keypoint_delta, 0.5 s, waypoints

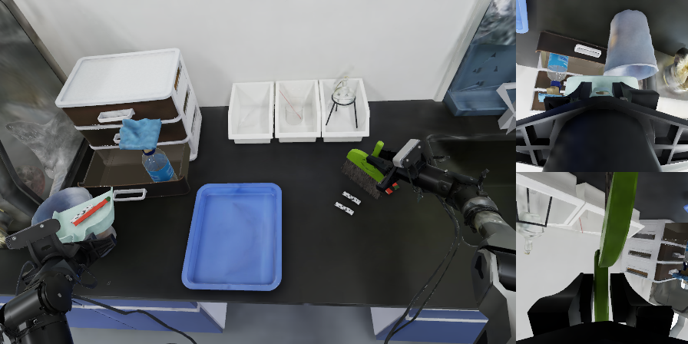R 252 665 516, -65 26 72, -71 14 -69, 16. L -413 569 255, -32 63 70, -90 2 -43, 26. Camera 852, -7 81 59, 100 9 0

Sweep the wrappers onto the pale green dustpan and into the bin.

R499493499498498498506498506 L439467515513532465463534448
